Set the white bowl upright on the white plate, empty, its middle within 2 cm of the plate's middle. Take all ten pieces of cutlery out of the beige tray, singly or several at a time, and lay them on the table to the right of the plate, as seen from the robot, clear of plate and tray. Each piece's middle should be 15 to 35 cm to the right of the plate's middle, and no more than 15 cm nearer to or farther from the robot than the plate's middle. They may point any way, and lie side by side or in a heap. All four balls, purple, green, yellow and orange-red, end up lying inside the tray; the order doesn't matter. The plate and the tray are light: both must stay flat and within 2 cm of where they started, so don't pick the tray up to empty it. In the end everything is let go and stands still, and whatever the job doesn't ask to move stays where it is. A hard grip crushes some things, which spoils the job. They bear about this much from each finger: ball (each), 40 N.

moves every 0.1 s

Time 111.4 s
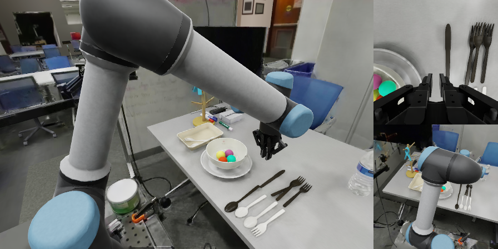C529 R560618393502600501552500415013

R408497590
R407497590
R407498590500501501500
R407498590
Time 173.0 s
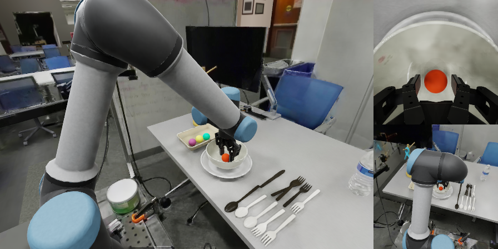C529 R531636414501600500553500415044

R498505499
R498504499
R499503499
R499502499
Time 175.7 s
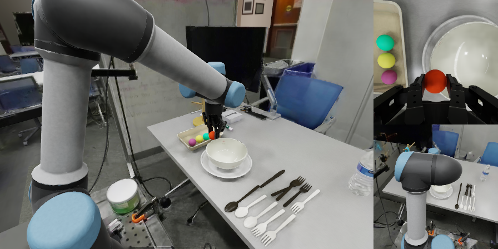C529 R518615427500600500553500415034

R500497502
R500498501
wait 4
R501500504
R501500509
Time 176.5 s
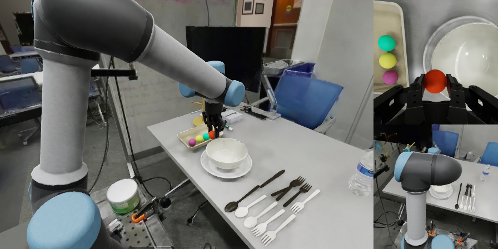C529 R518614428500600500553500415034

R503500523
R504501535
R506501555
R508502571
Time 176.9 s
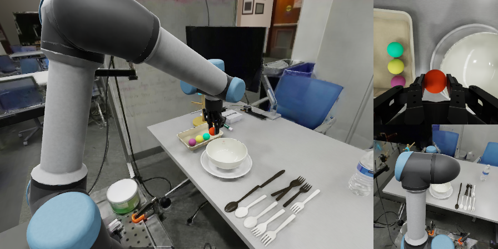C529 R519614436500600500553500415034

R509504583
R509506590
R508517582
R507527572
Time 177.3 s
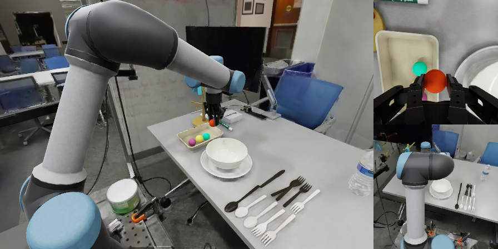C529 R522614456500600501553500415034

R505540552
R503550536
R501556521
R501560512
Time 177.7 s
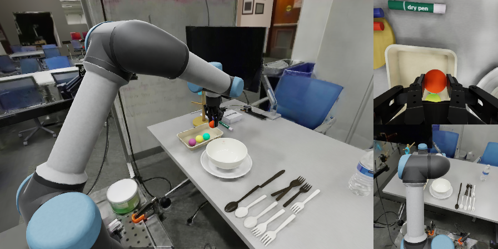C529 R523624466500600500553500415034

R500553506
R500547503
R499535501
R499526500
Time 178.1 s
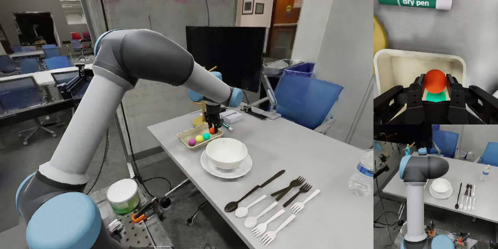C529 R523635468500600501553500415034

R499518499499501501516
R499513499499501501516
R498509498499501501516
R499507499500500500516
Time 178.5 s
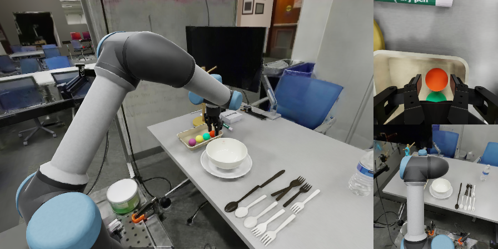C529 R523637468500600500553500415048

R499505499
R499505499
R499505499
R499504499
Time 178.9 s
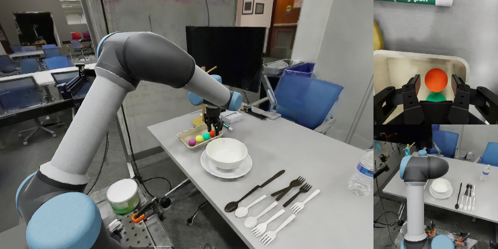C529 R523638468500600501553500415050

R499503499
hold
hold
hold
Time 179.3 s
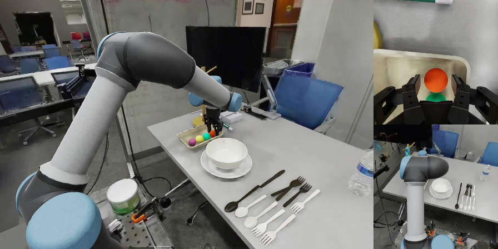C529 R523639467500600500553500415050

hold
R500493500
R500488500
R500472498
R500456497
R495440488
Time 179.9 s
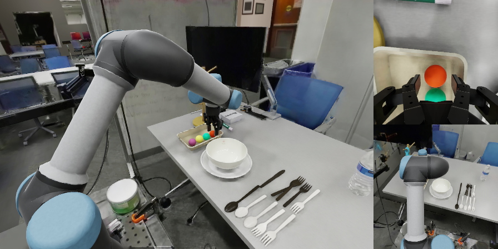C529 R522635467500600500553500415050

R490429479
R482428463
R474431449
R468437438
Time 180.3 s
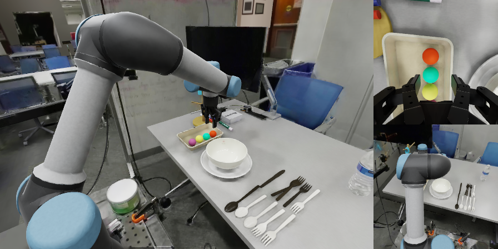C529 R518619459500600500553500415050

R464441431
R465447431
R466452434
R472461445
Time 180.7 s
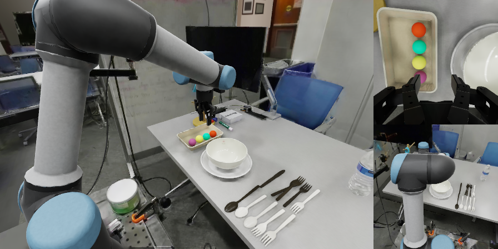C529 R509606444500600500553500416050

R478468455
R485477469
R490483478
R495489487
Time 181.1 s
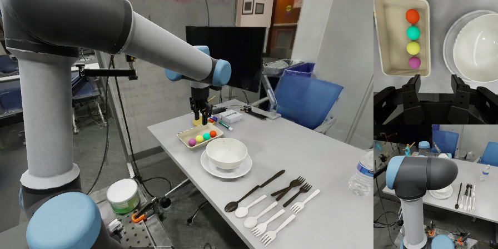C529 R505601435500600500554500416050

R498492492
R500495495
R501496497
R501496498
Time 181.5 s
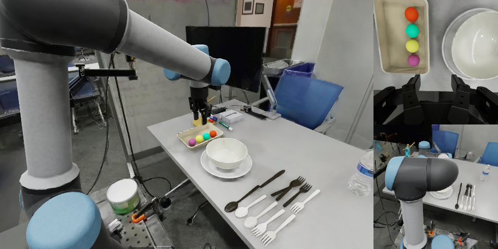C529 R504600434500600500553500416050

R502496498
R502497498
R501498499
hold
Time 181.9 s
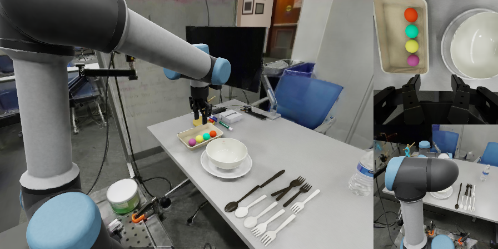C529 R504599434500600500553500415050

hold
hold
hold
hold
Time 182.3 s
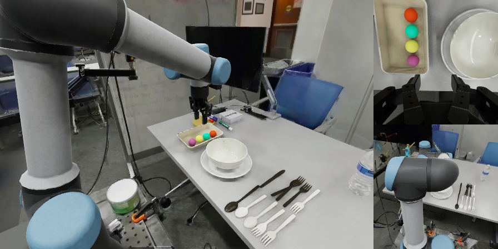C529 R504599434500600500553500415050

hold
hold
hold
hold
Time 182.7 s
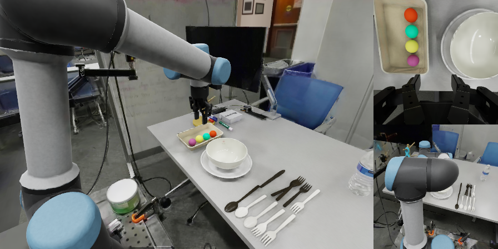C529 R504599434500600500553500415050

hold
hold
hold
hold
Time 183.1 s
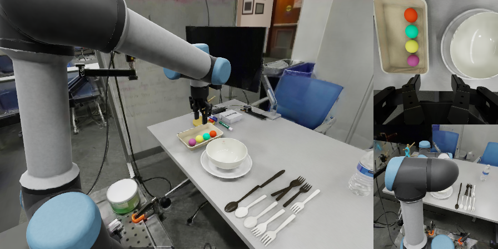C529 R504599434500600500553500415050

done
